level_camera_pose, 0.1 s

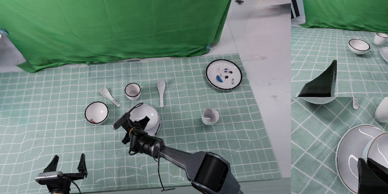R -66 872 266, -12 86 50, 72 -26 64, 5. L -307 795 117, -1 28 96, 100 -9 3, 99. Camera 936, -2 91 42, 100 2 0
R483718316488586550572474564005 L423699279499528596600491503099

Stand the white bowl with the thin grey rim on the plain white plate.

R482715317485585551572475564000
